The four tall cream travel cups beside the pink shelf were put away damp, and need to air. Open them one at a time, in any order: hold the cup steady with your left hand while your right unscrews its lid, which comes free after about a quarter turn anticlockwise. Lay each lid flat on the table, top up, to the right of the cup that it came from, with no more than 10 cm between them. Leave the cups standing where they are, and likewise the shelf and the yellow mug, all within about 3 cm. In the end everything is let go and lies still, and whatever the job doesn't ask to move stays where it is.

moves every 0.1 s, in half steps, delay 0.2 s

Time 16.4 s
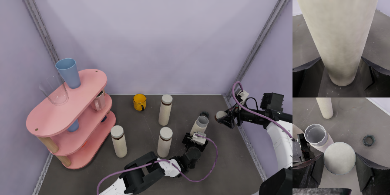C547 R597657364436547561570501572059 L575697364543499590590501457063

R513678499501476485490
R511670500507476486490
R503646499508478490490
R496626499508482495490
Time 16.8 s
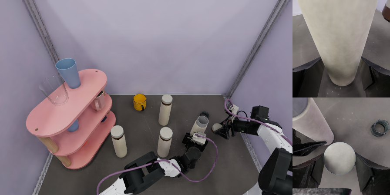C547 R600684364432552552562503578059 L575697364543499590590501457063

R492596499507488498490
R486576497506492502490
R483556494503494503490
R483546494502496505490
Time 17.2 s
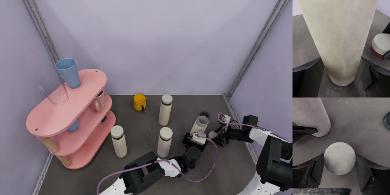C547 R600702364430553548557501582059 L575697364543499590590501457063

R480538490500496504490
R479534488498496506490
R480530484496496505490
R481526482496496505490
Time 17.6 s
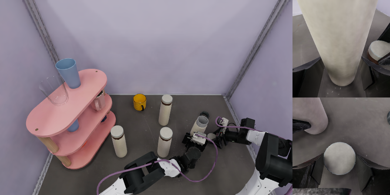C547 R600707365430553548557500582059 L575697364543499590590501457063

R481522482496496505490
R479518482496496505490
R485510484495498502530 L500500500500500500527
R488506487496500500530 L500500500500500500527
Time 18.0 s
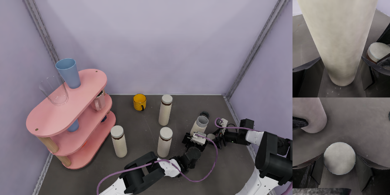C547 R600708365430553548556499583059 L575697364543499590590501457063

R489506485496500500527 L502500501501502498524
R489506485 L508484501503504493500
R489506485 L510478502505504491500
R489506485 L511478500505504491500
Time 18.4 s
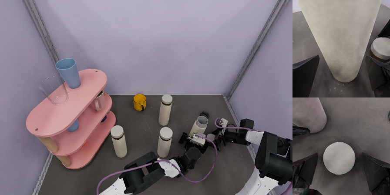C547 R600708365430552548556499583088 L574700364541502591591504459088

R487506484 L511478500505504491500
R487506484 L511478500504504491500
R487506484 L511478500504504489500
R489506485 L511478500504504489500
R489506485 L511478500504504489500
R489506485 L511478500504504489500
R488504487 L513478500504504489500
R488506487 L511478500504504489500
R490504488 L511478500504504491500
R490504488 L511480500504504491500
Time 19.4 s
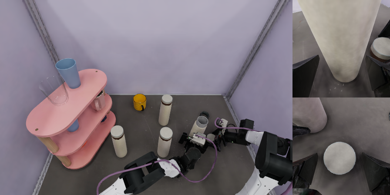C547 R600708365430553548556499583088 L574700364541502591591504459088

R490504488 L511480500504504491500
R490504488 L511480500504504491500
R490504488 L511480500504502491500
R490504488 L511480500504502491500
R493500491 L509482499504502491500
R497496497 L508482501503502493500
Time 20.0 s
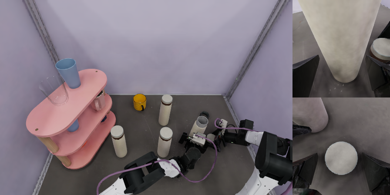C547 R599709364429553547556501583088 L574700364541501591591504459088

R502494501 L507482503503502493500
R502494501 L507484503503502493500
R502494501 L508484501503502493500
R502494501 L508484501503502493500
R502494501 L508484501503502493500
R503482499 L503474493504500491500
R501472498 L497464484504498489500
R504450495498504495500 L480464456504498489500
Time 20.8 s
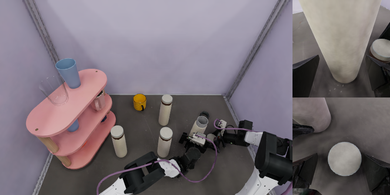C547 R599709363429553547556501583088 L574699364541501591591503459088

R507436492496508492500 L464464431504496489500
R500404483495514492500 L450460389502492490500
R492376476495518492500 L447452363500490489500
R475354463490528492500 L431454353494488487500
